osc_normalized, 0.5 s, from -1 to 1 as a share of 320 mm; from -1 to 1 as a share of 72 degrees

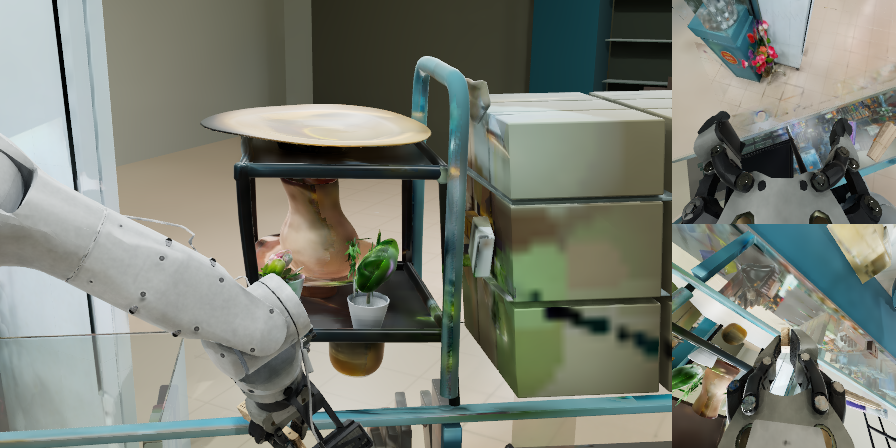R 55 -772 74, 50 -17 -85, -42 81 -41, 12. L 555 329 422, 78 -24 -57, -30 -95 -1, 120. Camera -890 -759 622, 96 -7 -27, -8 -100 -1

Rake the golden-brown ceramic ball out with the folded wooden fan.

[0.148, -0.310, -0.059, -0.149, -0.156, -0.175, 1.00, 0.000, 0.000, 0.000, 0.000, 0.000, 0.000, -1.00]
